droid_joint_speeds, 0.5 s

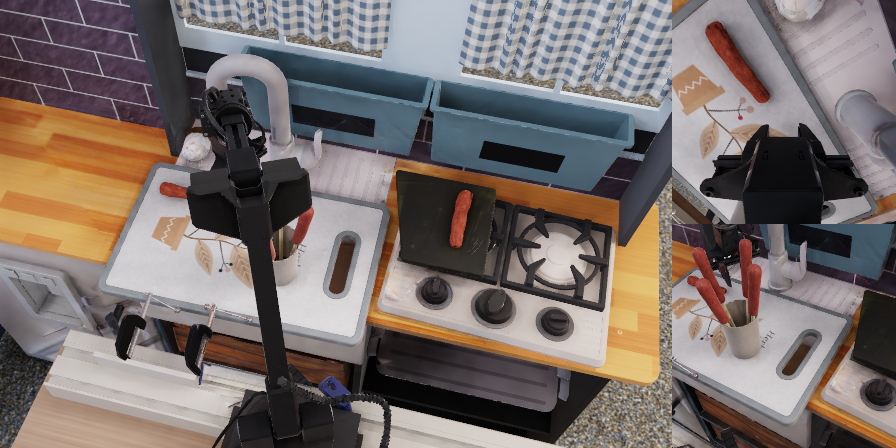R joints 25 28 0 0 61 -32, 347 161 52, -1 0 -100, 84 -54 -1, 32. Camera -223 -94 878, 54 11 -84, 22 -98 1

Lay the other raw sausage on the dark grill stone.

[0.18, 0.15, -0.21, -0.01, 0.05, -0.52, 0.43]
